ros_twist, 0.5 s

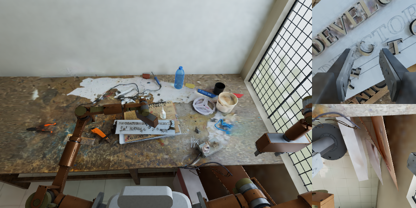R 196 -532 333, -1 2 -100, -1 -100 -2, 84. L 519 32 55, 4 -6 -100, -58 -81 3, 23. Camera -85 -40 1053, 63 1 -78, 0 -100 -2

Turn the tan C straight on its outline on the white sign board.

right_twist: {linear: {x: 0.000, y: 0.000, z: 0.000}, angular: {x: 0.00, y: 0.00, z: 0.00}}
right_gripper: {position: 0.084}
left_twist: {linear: {x: 0.003, y: 0.001, z: -0.009}, angular: {x: 0.04, y: 0.05, z: -0.15}}
left_gripper: {position: 0.023}
